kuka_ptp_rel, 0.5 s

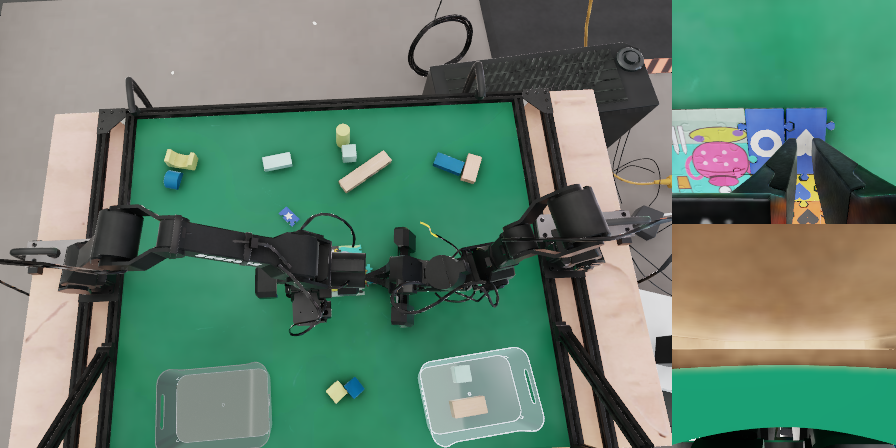R joints 11 116 21 68 15 8, -25 -73 10, 11 90 -43, -99 12 0, 0. L joints -5 127 95 -58 0 85, -35 44 18, 0 0 -100, 1 100 0, 8. Camera -204 -12 971, 29 0 -96, -5 -100 -1

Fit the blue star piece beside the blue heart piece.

R: PTP_REL {A1 0.04, A2 0.15, A3 0.06, A4 0.10, A5 0.03, A6 0.02}
L: PTP_REL {A1 0.24, A2 -0.91, A3 0.01, A4 -0.89, A5 -0.02, A6 -0.35}
L: GRIP(35.0)
